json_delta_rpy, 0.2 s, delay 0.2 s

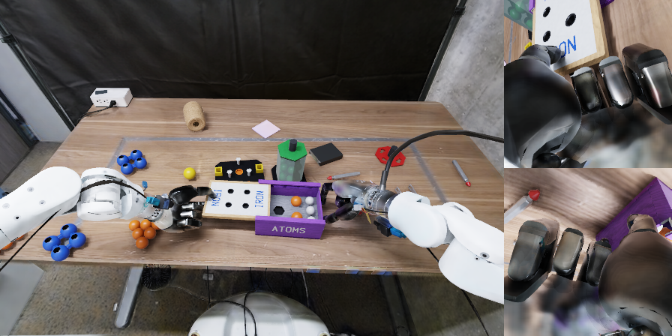R 424 -160 46, 4 34 -94, -99 11 0, 39, tips -24 -136 242, -22 -187 243, -3 -138 146, 20 -138 142, 36 -148 131. L 451 132 68, 34 -93 -13, -3 12 -99, 8, tips -25 158 224, -27 174 225, -6 148 137, 11 154 131, 27 162 117. Camera 30 23 631, 68 1 -73, 1 -100 -1

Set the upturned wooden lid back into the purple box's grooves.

{"right": {"grip": 0.45}, "left": {"position": {"x": -0.3, "y": -4.5, "z": 0.0}, "grip": 0.00}}
